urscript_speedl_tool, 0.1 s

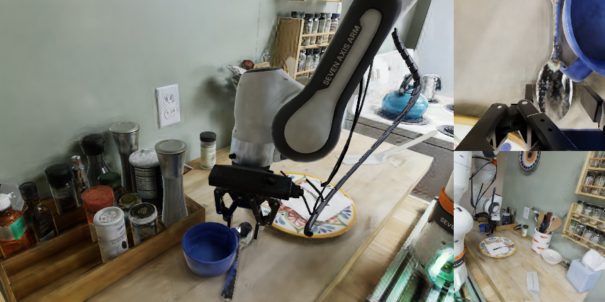R 54 446 477, -4 99 -13, -96 -1 27, 56. Camera 463, 2 46 89, 100 -4 0

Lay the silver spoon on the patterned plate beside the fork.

speedl(in_tool([0.000, -0.010, 0.001, 0.00, 0.00, 0.00]), a=5)
rq_move(94)
